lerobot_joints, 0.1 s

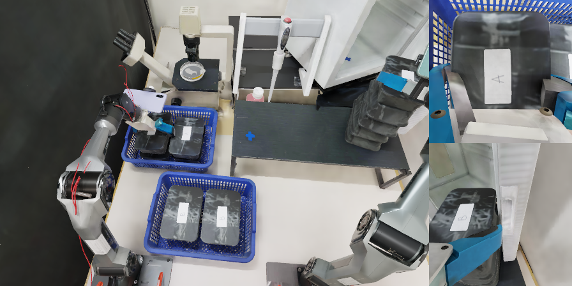R joints -31 92 -115 12 58 127, 461 -488 398, 82 -29 -49, -35 -94 -2, 126. L joints 5 107 -91 -12 55 145, 468 269 104, 41 -17 -90, -4 -98 17, 120. Camera -81 7 915, 53 3 -85, 6 -100 0
{"right_j1.pos": -30.7, "right_j2.pos": 92.4, "right_j3.pos": -115.3, "right_j4.pos": 12.1, "right_j5.pos": 57.7, "right_j6.pos": 127.2, "right_grip.pos": 99, "left_j1.pos": 5.1, "left_j2.pos": 107.1, "left_j3.pos": -90.8, "left_j4.pos": -12.2, "left_j5.pos": 54.6, "left_j6.pos": 145.2, "left_grip.pos": 94}

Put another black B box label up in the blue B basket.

{"right_j1.pos": -30.3, "right_j2.pos": 92.2, "right_j3.pos": -114.6, "right_j4.pos": 11.3, "right_j5.pos": 56.9, "right_j6.pos": 127.2, "right_grip.pos": 100, "left_j1.pos": 5.2, "left_j2.pos": 106.9, "left_j3.pos": -90.5, "left_j4.pos": -12.2, "left_j5.pos": 54.1, "left_j6.pos": 145.6, "left_grip.pos": 80}
